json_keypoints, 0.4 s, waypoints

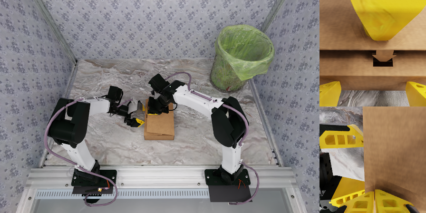R 293 46 97, 1 48 -88, 0 -88 -48, 0. L 298 93 50, -2 -86 -51, -100 1 2, 70. Camera -112 -1 853, 50 0 -87, 0 -100 -1
{"right": {"points": [291.3, -11.6, 201.9, 292.7, 54.7, 101.4, 292.7, 37.1, 91.8]}, "left": {"points": [299.8, 195.8, 111.5, 252.7, 93.2, 50.7, 343.0, 92.4, 49.1]}}

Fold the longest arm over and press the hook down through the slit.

{"right": {"points": [287.1, -14.4, 176.2, 286.1, 49.6, 74.2, 286.0, 31.8, 65.0]}, "left": {"points": [299.8, 195.7, 111.6, 252.7, 93.2, 50.6, 342.9, 92.4, 49.0]}}
